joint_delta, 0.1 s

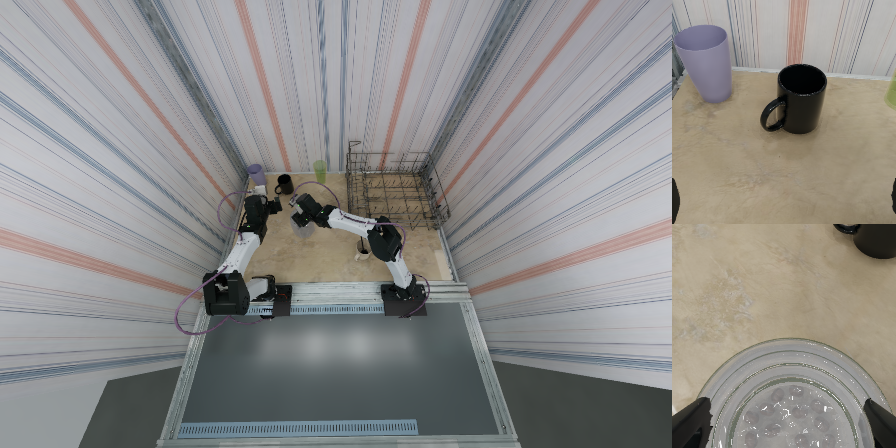R joints 56 122 101 -19 4 3, 345 179 157, 48 58 -66, 77 -63 1, 67. L joints 0 66 41 3 -3 -5, 383 313 230, 92 7 -38, 9 -100 4, 91. Camera -167 -2 954, 49 0 -87, -1 -100 -1

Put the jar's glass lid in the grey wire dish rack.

R498495494495497500490
